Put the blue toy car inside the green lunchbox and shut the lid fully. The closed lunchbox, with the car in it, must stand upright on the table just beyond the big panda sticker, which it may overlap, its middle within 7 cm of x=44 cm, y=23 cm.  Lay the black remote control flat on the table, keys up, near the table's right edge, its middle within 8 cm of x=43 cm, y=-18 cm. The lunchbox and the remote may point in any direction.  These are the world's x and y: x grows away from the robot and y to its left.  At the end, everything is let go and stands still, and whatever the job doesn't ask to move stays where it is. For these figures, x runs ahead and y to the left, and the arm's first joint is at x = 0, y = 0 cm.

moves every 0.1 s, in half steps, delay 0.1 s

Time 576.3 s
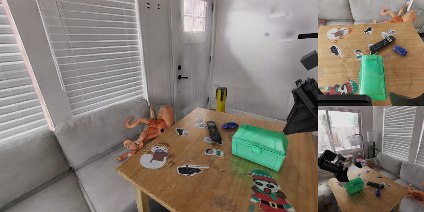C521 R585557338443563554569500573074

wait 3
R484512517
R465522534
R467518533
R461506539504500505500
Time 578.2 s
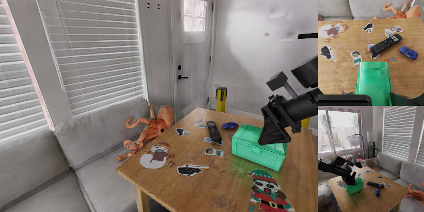C521 R576570347444564552569500573074

R495500509
R496498511
R498498510
R496498506
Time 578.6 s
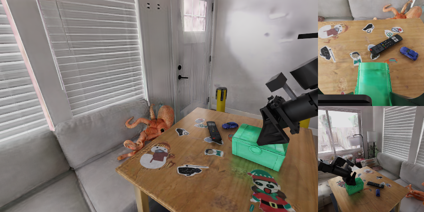C521 R575571347444563553569500573074

hold
hold
hold
hold
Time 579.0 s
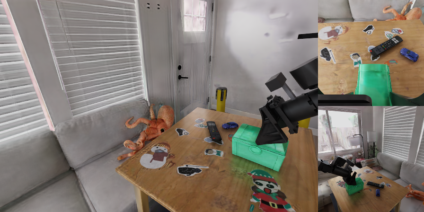C521 R575570347443563553568500573074

hold
R503500501500500500495
R503500501500500500495
R502500499500500500490
R499502498500500500490
R499502498500500500490
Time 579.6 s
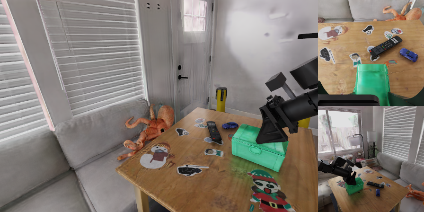C521 R575570348443563553568500573064

R501502497500500500490
R501502497500500500495
R502500499499500498495
R501500497499500498495
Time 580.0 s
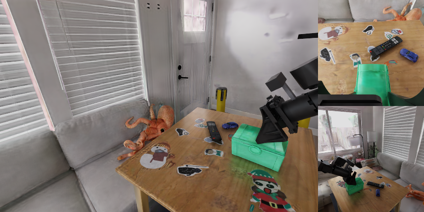C521 R575570348443562553568500573063

R501500497499500498505
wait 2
R479496479493496503500
R456492459487492510500
R446486451476488520500
R438482443465486528500
R436478444456486534500
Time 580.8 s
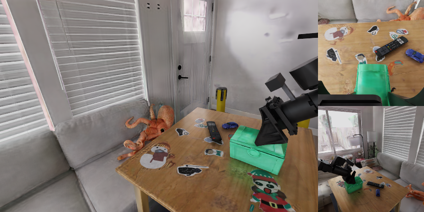C521 R570570343437562547565508576063

R434478445453486536500
R434478445451486537500
R433478443449486537500
R434480445447486538500
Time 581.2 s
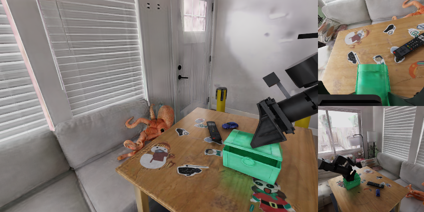C521 R562567336426559531557532575063

R435480447446486537500
R439482451446486535500
R443482454446486535500
R450484460445488533500
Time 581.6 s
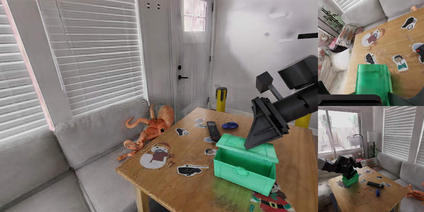C521 R553565330415551514545557568063

R457486465445488533500
R469488473458492522500
R481490483458494522500
R489490490456494523500
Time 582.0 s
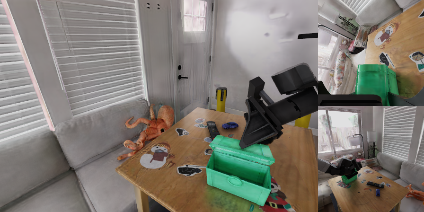C521 R549564327409541502535575556063

R495492498451496528500
R503492505449498529500
R502492504461498521500
R502494504461498521500
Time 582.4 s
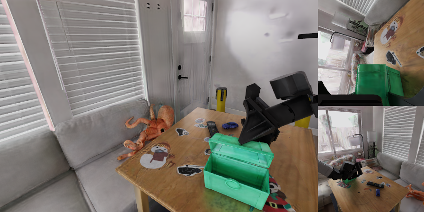C521 R549563328404528493523589539063

R503496505459498522500
R504496503465498519500
R507496506463498520500
R507498506461500521500
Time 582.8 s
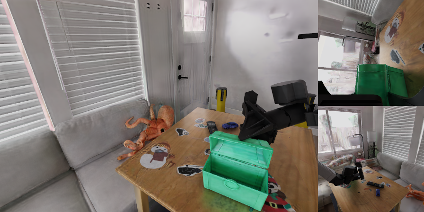C521 R549563329402518489515596525063

R504498505468500517500
R504496503478500510500
R502496499486500504500
R502496499490500502500
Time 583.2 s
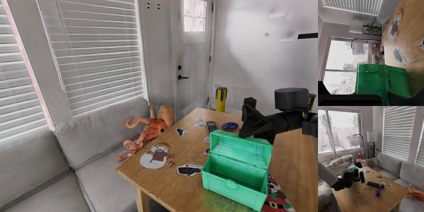C521 R549563330401510488509599514063

R502498499495500503500
hold
hold
hold
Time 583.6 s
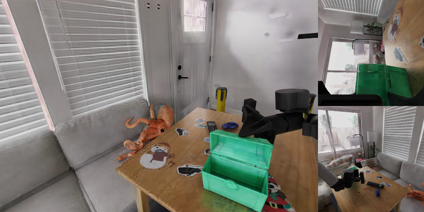C521 R549563330401509488508599511063

hold
hold
hold
hold
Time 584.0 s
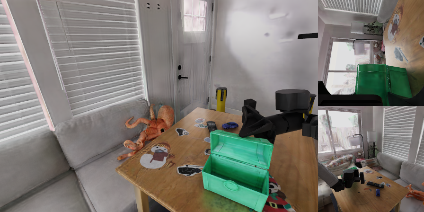C521 R549563330401509487508599511063

hold
R503498505496500502514
R506496513493500503512
R517488532500500500509
R525480548511500495500
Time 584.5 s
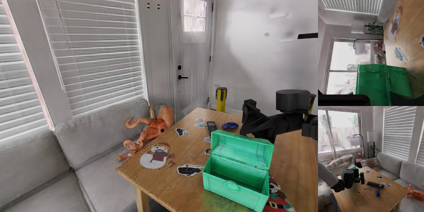C521 R551563331401508487507599508075

R522480547526500485500
R516484539539498479500
R510496515548496475500
R505506506552496473500
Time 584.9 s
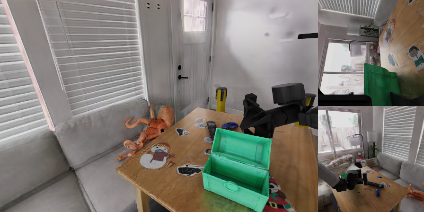C521 R555563339402518490516596523074

R504522503552498471500
R501534502553500468500
R501534502555500467500
R500528504558500468500
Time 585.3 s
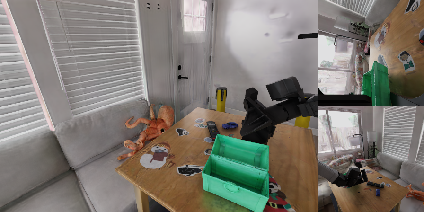C521 R556571338406534494529586542074

R505510520561500469500
R511494532561500471500
R519456549561500471500
R527426556561500471500
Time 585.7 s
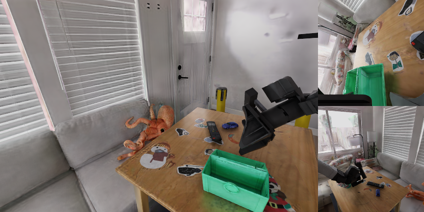C521 R557574341411546501538571559074

R527432571555494472500
R531454583548490475500
R534486586540488472500
R535518561524492475500
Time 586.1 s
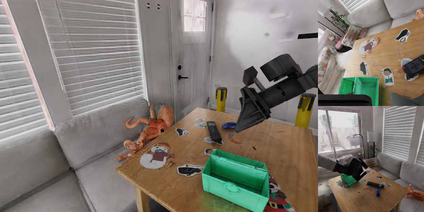C521 R557561354414549512539550577074

R542540555518490472500
R541540554517486470500
R539524572525482473500
R534508557523486478500
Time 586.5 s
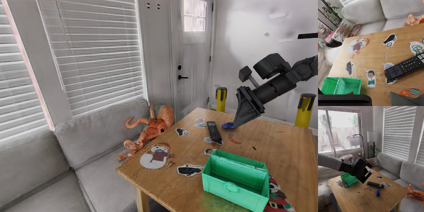C521 R562567366419557513540538583074

R541508554523486478500
R547514553522482476500
R550518567524480475500
R543518548517484479500
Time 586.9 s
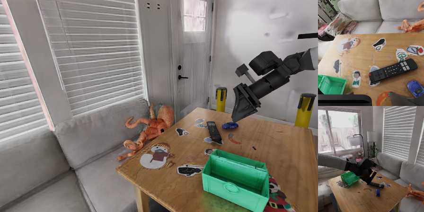C521 R567567377422561515537526589074

R552520544517482479500
R555520540518478478500
R554516548520476477500
R546514536516480482500
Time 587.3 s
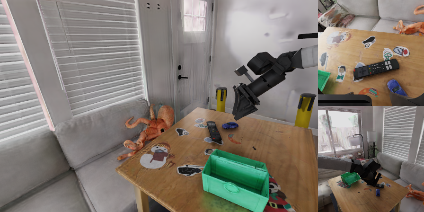C521 R573570385425564515532516593074

R548514526514482482500
R543514515509482482500
R536512514510482484500
R530510512509484487500
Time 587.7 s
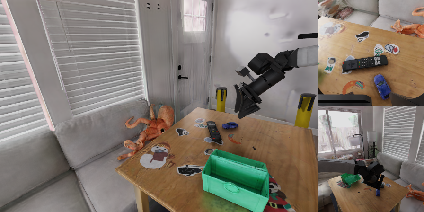C521 R579571391427567514527509596074

R529510506507486488500
R527508505506488488500
R522504505506488490500
R520504506505490491500
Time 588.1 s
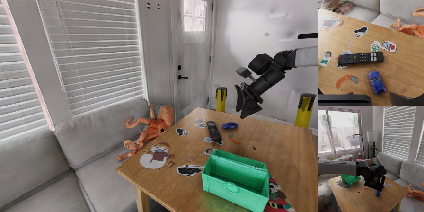C521 R582572393429569513523505597074

R520504506505490491500
R519504507505492491500
R515504499503492492500
R511502495501494493500
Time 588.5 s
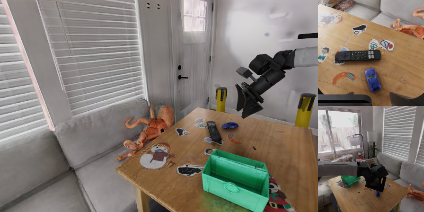C521 R584573395430570513520503598074

R506500495502494495500
R505500496502496495500
R505500497502496495500
R505500497
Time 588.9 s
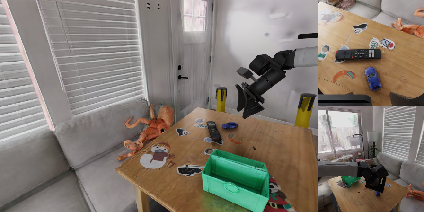C521 R585573394430570512519502598074

R504500498
R504502498
hold
hold
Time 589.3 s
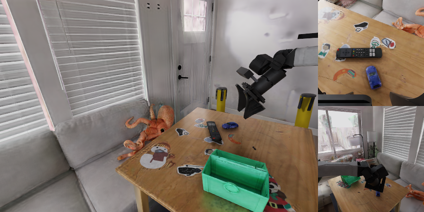C521 R585573394431572511518502598074

hold
hold
R477514507
R458528513
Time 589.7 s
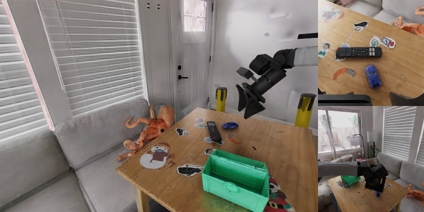C521 R585573395431572512518501598074

R463528511
R459536502496504500500
R462534498496504500500
R464528508499506503500
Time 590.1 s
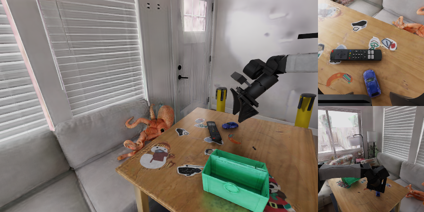C521 R580579396432573511517502598074

R472516511502506504500
R479516512502504504500
R484514512502504504500
R485518510
